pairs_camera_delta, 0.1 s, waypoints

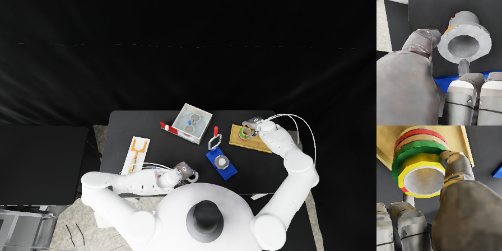R 378 39 1322, 1 45 89, 20 87 -45, 62, tips -48 -66 197, -45 -139 197, -18 -80 94, 2 -80 88, 23 -81 82. L -4 297 1186, 1 45 89, 60 -72 35, 44, tips -43 75 196, -42 127 197, -17 77 97, 3 78 91, 24 78 85. Camera 1295, -1 -45 -90

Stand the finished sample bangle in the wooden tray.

R: position x=+0 y=+9 z=+18 rotation rx=-0.1 ry=-0.3 rz=-0.3 grip=-9 thumb thumb_x=+0 thumb_y=+0 thumb_z=+0 | L: position x=-1 y=-1 z=+1 rotation rx=-0.1 ry=-0.1 rz=-0.1 grip=+2 thumb thumb_x=+0 thumb_y=+1 thumb_z=+0 index index_x=+0 index_y=-1 index_z=+0
